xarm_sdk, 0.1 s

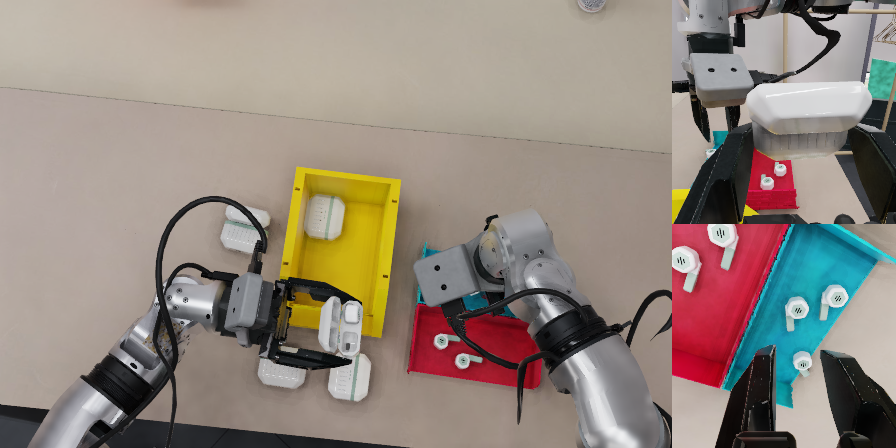R 347 -113 73, 6 0 -100, 90 43 5, 24. L 253 28 158, -3 -99 12, -100 3 1, 53. Camera 107 15 1005, 29 4 -96, 15 -99 0
right.set_servo_cartesian([347.2, -112.5, 73.5, 176.9, 1.3, 115.5])
right.set_gripper_position(249)
left.set_servo_cartesian([253.2, 27.6, 158.2, 4.9, -83.1, 83.6])
left.set_gripper_position(550)

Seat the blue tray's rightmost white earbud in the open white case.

right.set_servo_cartesian([359.5, -127.3, 65.7, 178.0, 8.5, 116.4])
right.set_gripper_position(245)
left.set_servo_cartesian([253.2, 27.7, 158.2, 4.9, -83.1, 83.6])
left.set_gripper_position(481)
